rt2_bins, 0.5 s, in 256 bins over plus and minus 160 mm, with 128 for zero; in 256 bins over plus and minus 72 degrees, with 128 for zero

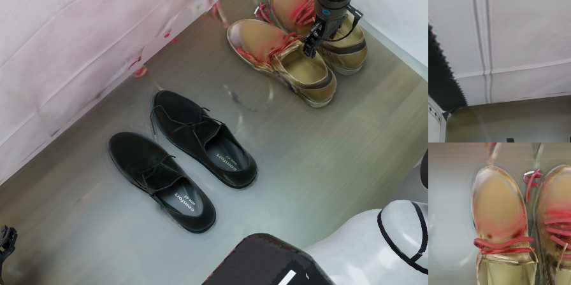R 279 -469 146, -3 -10 -99, -6 -99 11, 49. L 435 217 183, 58 -10 -81, -15 -99 1, 66. Camera 110 19 1024, 20 -21 -96, -73 -68 0

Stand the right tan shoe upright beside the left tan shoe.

0 135 128 164 128 129 128 0 128 128 128 128 128 128 0
